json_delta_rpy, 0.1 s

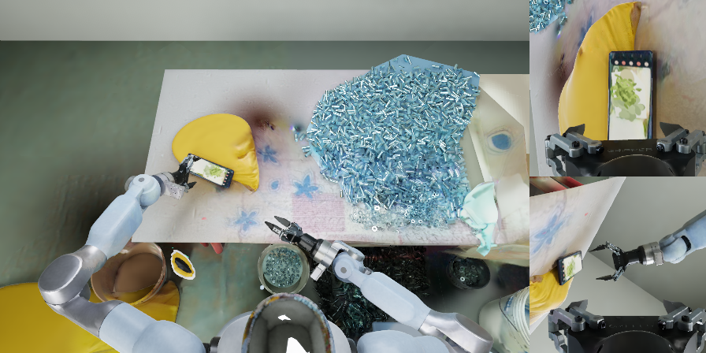R 421 31 178, 54 84 1, -48 30 82, 102. L 652 313 86, 61 -39 -69, -65 24 -72, 102. Camera 32 25 1272, 45 2 -89, 2 -100 -1

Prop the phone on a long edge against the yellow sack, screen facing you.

{"right": {"grip": 1.00}, "left": {"position": {"x": -2.9, "y": 1.1, "z": 2.3}, "grip": 1.00}}
